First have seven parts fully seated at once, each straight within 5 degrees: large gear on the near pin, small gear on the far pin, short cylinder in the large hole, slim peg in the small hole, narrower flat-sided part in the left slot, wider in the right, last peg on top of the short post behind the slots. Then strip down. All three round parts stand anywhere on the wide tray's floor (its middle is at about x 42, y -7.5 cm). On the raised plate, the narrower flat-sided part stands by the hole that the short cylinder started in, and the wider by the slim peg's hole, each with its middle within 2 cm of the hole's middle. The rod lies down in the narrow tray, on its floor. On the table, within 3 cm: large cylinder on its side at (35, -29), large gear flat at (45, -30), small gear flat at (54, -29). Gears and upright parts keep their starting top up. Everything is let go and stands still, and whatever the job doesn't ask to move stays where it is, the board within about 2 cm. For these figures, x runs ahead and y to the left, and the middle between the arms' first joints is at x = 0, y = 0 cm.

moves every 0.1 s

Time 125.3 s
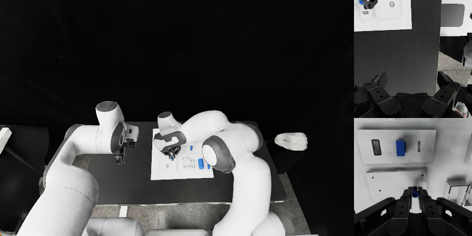C550 R499764391513597479599488506011e550629331 L442699358499600499501499400085e444614240

R500506501
R500505501
R500503502
R500502502
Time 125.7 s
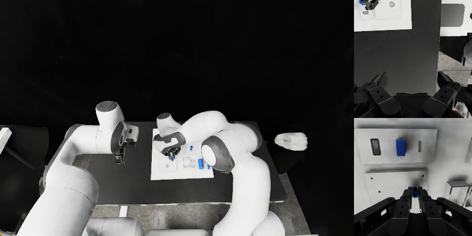C550 R499765391514597479599487506011e549629331 L442699358499600499501499400085e444614240

R500502502
R500502501502500501490
R501503501503500502490
R501503500506500503490
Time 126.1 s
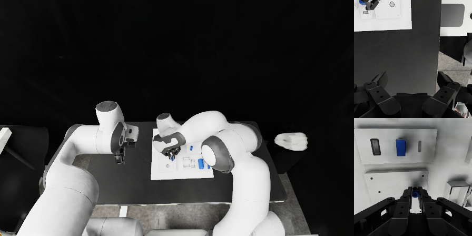C550 R499765391514597480599487506011e549629331 L442699358499600499501499400085e444614240

R502503500509500505490
R502503499512500507490
R502503499513500508490
R503504498513500508490
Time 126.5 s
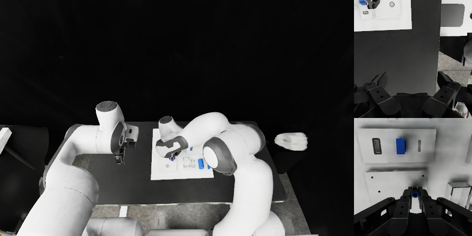C550 R499765391510599489599491505011e550626328 L442699358499600499501499400085e444614240

R503504498513501508490
R503504498512501508490
R503503498510501507490
R503503498507500505490
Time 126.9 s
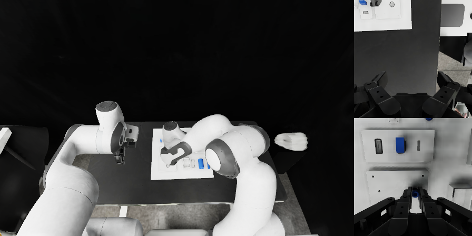C550 R500766390503600500600497505011e551624325 L442699358499600499501499400085e444614240

R502503498504500503490
R502503498
R502503499
R502503499
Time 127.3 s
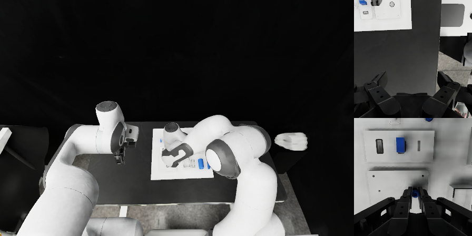C550 R500766390502600502600498505011e552623324 L442699358499600499501499400085e444614240

R502503499
R502503498
R502503499
R502503498
R502503498
R502502498500501501514
R502501498500501501511
R502500498500501501511
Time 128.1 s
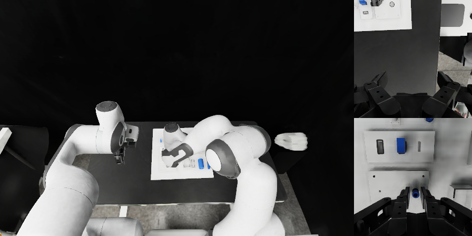C550 R499766390501600502600499505022e552623324 L442699358499600499501499400085e444614240

R503499498
R504497497
R505494496
R505488496
R505483495
R505475495
R505468495
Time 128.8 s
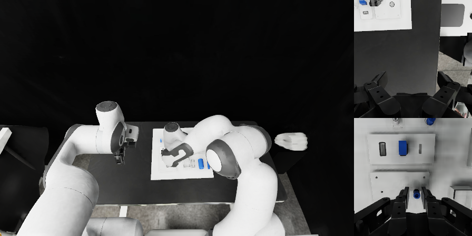C550 R499765391501600503600499505022e552623324 L442699358499600499501499400085e444614240

R507458494
R510450492
R523455499497500500521
R535462506497499500521
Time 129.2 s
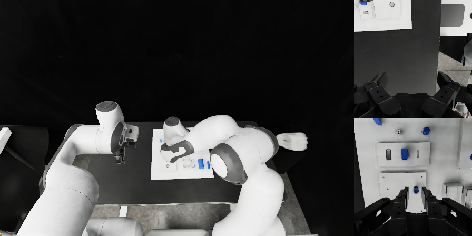C550 R500754394500600504600500504030e554619318 L442699358499600499501499400085e444614240

R541473509497499500519
R546484512497499500507
R545490513496500500500
R544493514496500500500
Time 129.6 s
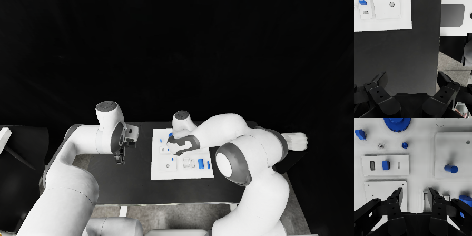C550 R512750400501600504600499503043e558617317 L442699358499600499501499400085e444614240

R543493516496499500500
R542493518496499501500
R537494517495499501500
R532499516495499501500
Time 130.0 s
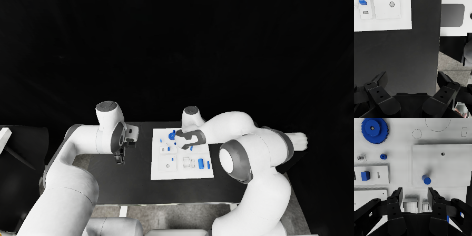C550 R525749407502600504600498503043e561617318 L442699358499600499501499400085e444614240

R528505515495499502500
R516511509496499502500
R508514503496499502500
R501514500496499502500
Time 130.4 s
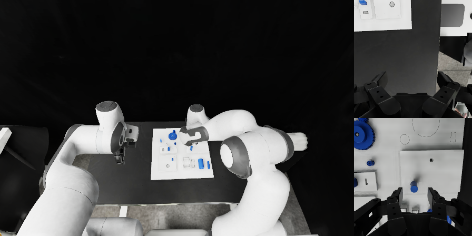C550 R531751411502600503600498503043e563619321 L442699358499600499501499400085e444614240

R498513499497499502500
R499512500498499502500
R499512500
R500512500
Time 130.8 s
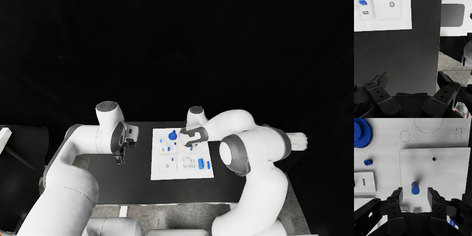C550 R530756410501600501600499503043e563621324 L442699358499600499501499400085e444614240

R501512500
R501509500
R502508499
R502508499
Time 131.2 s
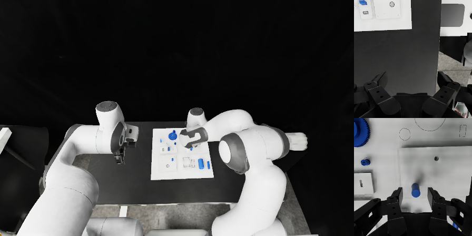C550 R530759410500600501600500503043e563622325 L442699358499600499501499400085e444614240

R502506499
R502507498
R501507497
R501506497
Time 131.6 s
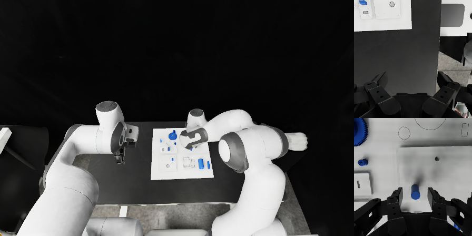C550 R530761410500600501600500503043e563623327 L442699358499600499501499400085e444614240

R501504498
R501501498
R501500498
R501499498
R501499498
R501499498
R502499498
R502499498
R501499498
R501499498
R501499498
R501499498
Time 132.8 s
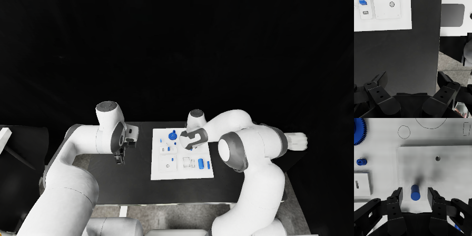C550 R530762410500600501600500503043e563623327 L442699358499600499501499400085e444614240

R501499498
R501499498
R501499498
R501499499
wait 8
R500498500500500500460
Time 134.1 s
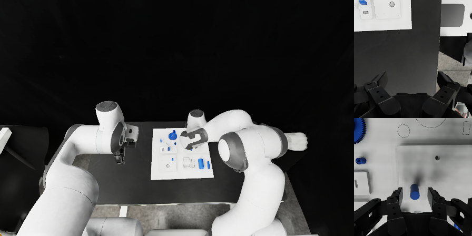C550 R531762409501600500600499504042e563623327 L442699358499600499501499400085e444614240

R500499500500500500460
R500499500500500500460
R499500499500500500474
R500500499500500500485
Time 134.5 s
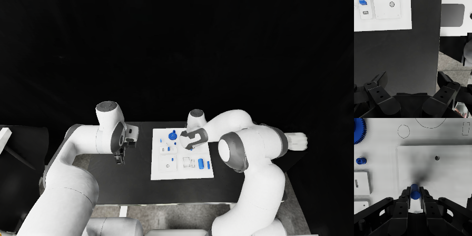C550 R531761410501600500600499504015e563623327 L442699358499600499501499400085e444614240

R500500499500500500485
R500500499500500500485
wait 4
R500497499
R500494499
R500491498
R500487498
R500485498
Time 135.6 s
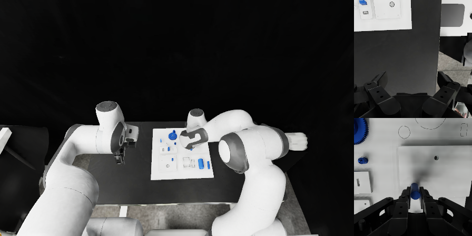C550 R531759409501600501600499504015e563622325 L442699358499600499501499400085e444614240

R500484498
R500483498
R500483498
R498480498
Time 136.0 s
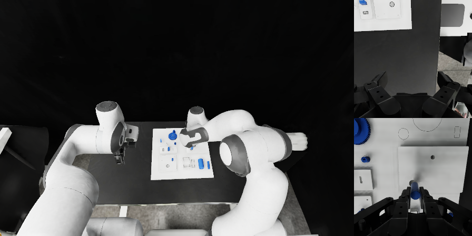C550 R532755409503600501600497505015e563620322 L442699358499600499501499400085e444614240

R497477499
R485480491498501501490
R474483484497501500490
R463490477495501500490
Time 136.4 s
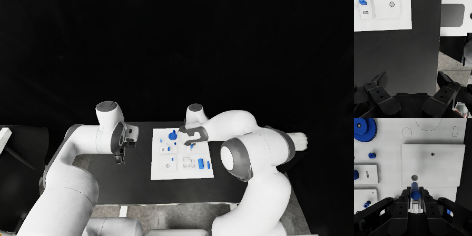C550 R529749407504600499600496506015e562617318 L442699358499600499501499400085e444614240

R455496473495502499490
R456499474495503499490
R456501474495503499490
R458501475495503498490
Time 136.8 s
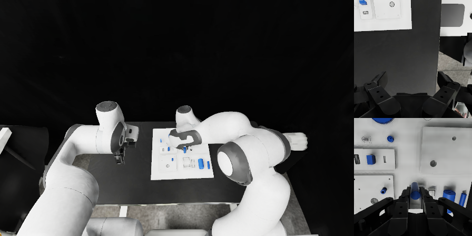C550 R517748398507600494600494507015e559617316 L442699358499600499501499400085e444614240

R461500478496503498490
R460499478496504498490
R458499479496504498490
R459498481496503498490
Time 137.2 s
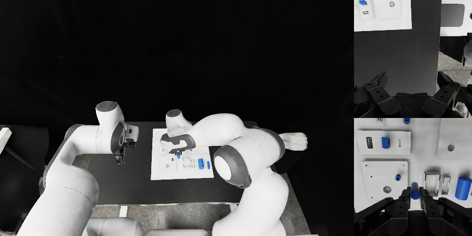C550 R508749390510599490599491507015e556617316 L442699358499600499501499400085e444614240

R458501482495503498490
R458503484495503498490
R461506487495504499490
R466509492496504500490
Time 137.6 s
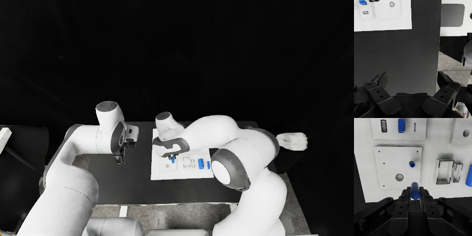C550 R499748381514598487599487507015e552617315 L442699358499600499501499400085e444614240

R473516498497504501490
R480521503497504501490
R484523505497503501490
R485523507498503501490
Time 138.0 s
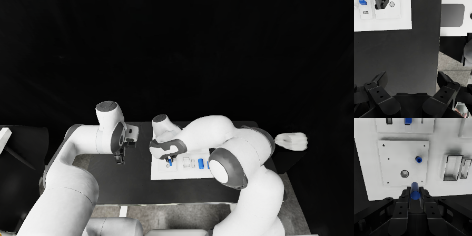C550 R496750379514598485599486507015e551618316 L442699358499600499501499400085e444614240

R485521508499503501490
R485519509500503501490
R486518511501503501490
R487518512501502501490
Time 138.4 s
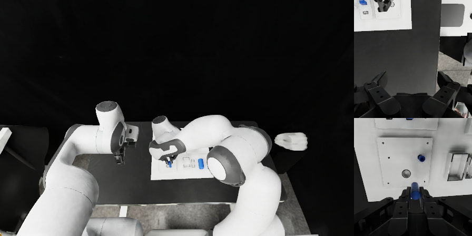C550 R495754377515597482599486507015e550620319 L442699358499600499501499400085e444614240

R488518512502502501490
R488516513502502501490
R488514513502502502490
R488512512502502502490
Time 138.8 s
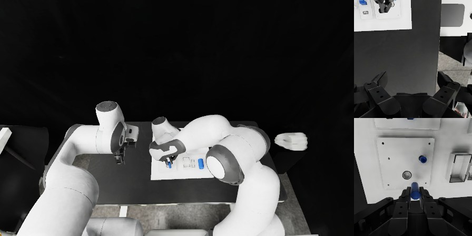C550 R495756378515597483599486507015e550621320 L442699358499600499501499400085e444614240

R489511512502502501490
R489510512
R489510512
R490509510
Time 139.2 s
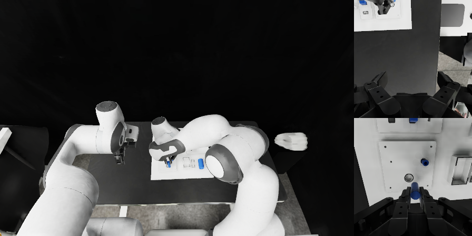C550 R493757379514598484599487506015e549621321 L442699358499600499501499400085e444614240

R493508507
R496505504
R499501502
R500498500
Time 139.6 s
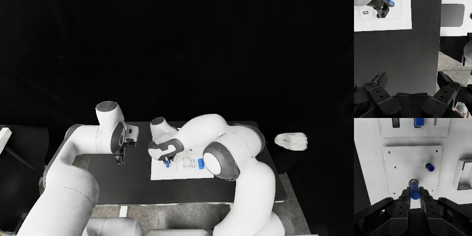C550 R492759381513598484599487505015e548624324 L442699358499600499501499400085e444614240

R501496499
R502496498
R502496498
R502496498
R502496498
R502496498
R502497498
R503497498
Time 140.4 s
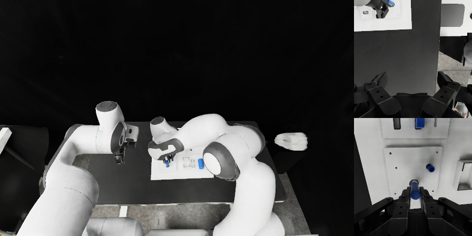C550 R491759381513598484599488505015e548623324 L442699358499600499501499400085e444614240

R503498497
R503499497
R503500496
R502500497
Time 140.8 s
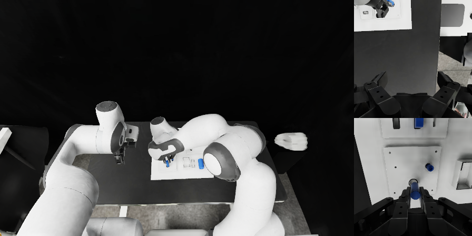C550 R492758381513598484599487505015e549623323 L442699358499600499501499400085e444614240

R501500498
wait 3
R500501500
R500503499
R500504499
R500506500
R500506500
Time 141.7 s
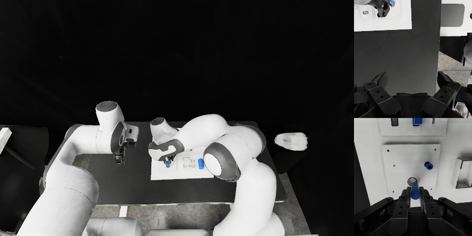C550 R492758380514598484599487505015e549623323 L442699358499600499501499400085e444614240

R499507501
R498507503
R498507504
R497507505
R496508506
R495508507
R495508508
R494509508
R494509508
R494509508
R494509508
R494510508
R493510507
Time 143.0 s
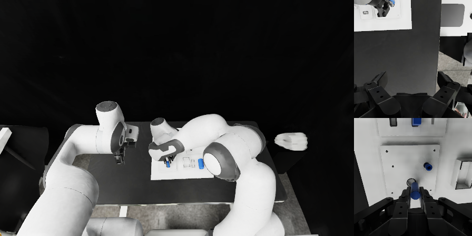C550 R493759380514598484599486505015e548623323 L442699358499600499501499400085e444614240

R494509506
R495508504
R499507501502500502490
R501505499503500502490
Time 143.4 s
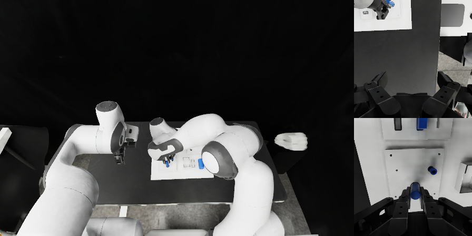C550 R491761382514598484599487505015e548625325 L442699358499600499501499400085e444614240

R502503498505500504490
R503503497507500505490
R503503496510500507490
R504503496511500508490
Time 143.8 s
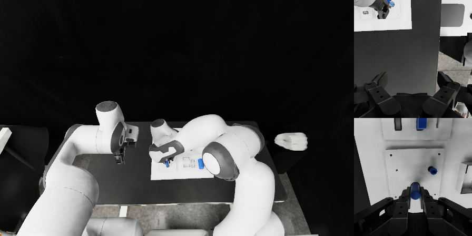C550 R491761381511599488599489504015e548623323 L442699358499600499501499400085e444614240

R504504495512500508490
R504504495511500509490
R505504495510500508490
R505505495509500507490
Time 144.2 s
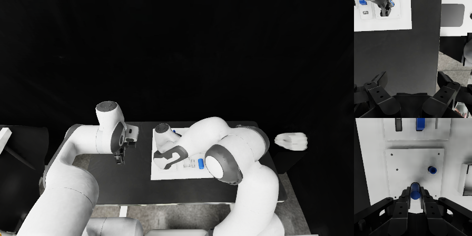C550 R492761380505600497600495504015e549621320 L442699358499600499501499400085e444614240

R504505496506501506490
R504505496504501504490
R503505497502501503490
R503505497501500503490
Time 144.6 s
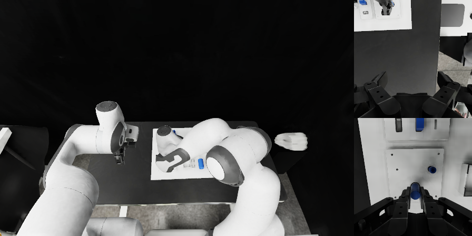C550 R492761380503600500600497504015e550620319 L442699358499600499501499400085e444614240

R503505497
R503505497
R503505497
R503505497
R503505497
R503505497
R503503497501500502514
R503502497501500502511
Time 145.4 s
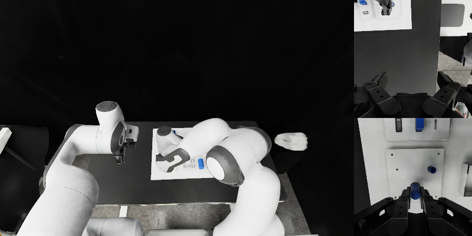C550 R492761380503600501600497504019e550620319 L442699358499600499501499400085e444614240

R503501497501500502511
R504500496
R506496496
R507492496
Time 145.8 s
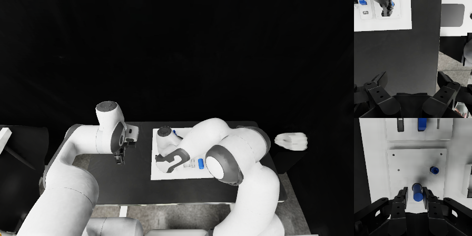C550 R491762380502600501600498504026e550620319 L442699358499600499501499400085e444614240

R507485495
R507479495
R507470495
R508462494
R506463505
R504467515
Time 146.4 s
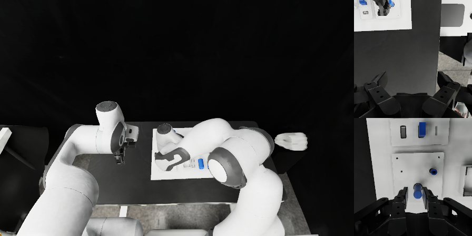C550 R490756383501600503600499503026e551619317 L442699358499600499501499400085e444614240

R501476528
R497484536
R495491539497499501500
R493497543496499501500
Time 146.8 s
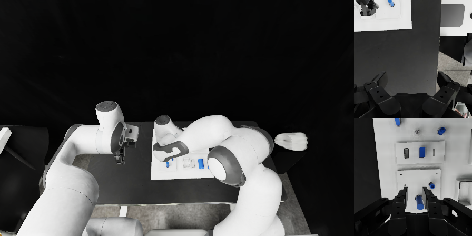C550 R488751393501600504600499502026e551620319 L442699358499600499501499400085e444614240

R492501545496498501500
R491501544496498501500
R490500546497498501500
R490498547497498500500
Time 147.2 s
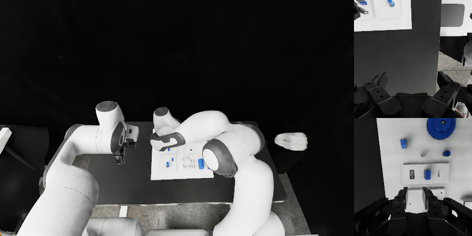C550 R485752404500600502600500502026e549626327 L442699358499600499501499400085e444614240

R490496546498497500500
R490497546498497500500
R489498544498497500500
R490499540498497499500
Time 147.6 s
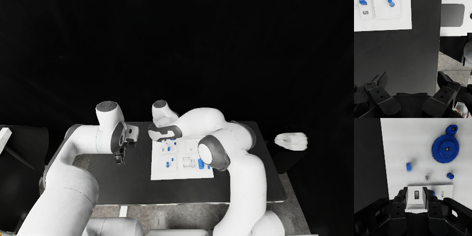C550 R482753419500600501600500502026e547634336 L442699358499600499501499400085e444614240

R491499531499497499500
R493504521499497500500
R496506512499497500500
R499507507498497500500
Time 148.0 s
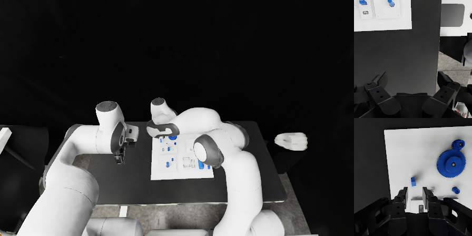C550 R479757426500600501600500502026e545641340 L442699358499600499501499400085e444614240

R500505505499497499500
R500502504499497500500
R500499504499497500500
R500498503
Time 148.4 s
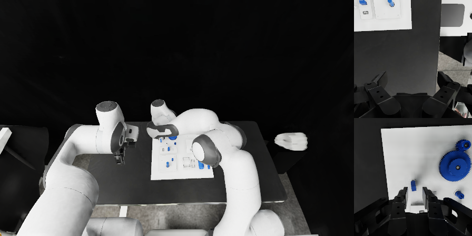C550 R479762427501600500600499502026e544644342 L442699358499600499501499400085e444614240

R500498502
R500498502
R500496501
R500493502
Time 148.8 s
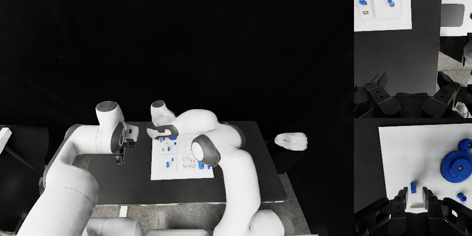C550 R479764427501600499600499502026e543646343 L442699358499600499501499400085e444614240

R500491502
R500490502
R500489502
R500490502
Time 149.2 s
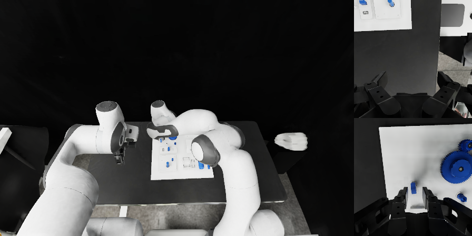C550 R479764427501600500600499503026e543646343 L442699358499600499501499400085e444614240

R500490501
R501492499
R501494497
R502495496
